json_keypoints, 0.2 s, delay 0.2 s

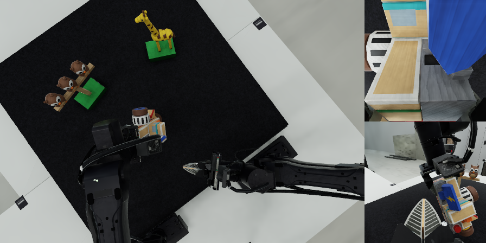R 199 -5 268, 65 76 4, 76 -65 -1, 0. L 370 91 205, 26 -17 -95, -83 46 -31, 62. Camera 294 -49 833, 5 -3 -100, -57 -82 0
{"right": {"points": [121.8, -96.8, 263.2, 191.8, 1.1, 268.0, 207.1, -11.8, 267.8]}, "left": {"points": [338.9, 111.9, 319.2, 335.4, 110.3, 192.4, 403.9, 72.0, 217.8]}}

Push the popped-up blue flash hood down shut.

{"right": {"points": [159.5, -76.1, 239.0, 225.3, 24.5, 246.0, 240.5, 12.3, 250.2]}, "left": {"points": [329.7, 114.5, 312.8, 324.1, 113.1, 189.1, 376.6, 84.4, 202.2]}}
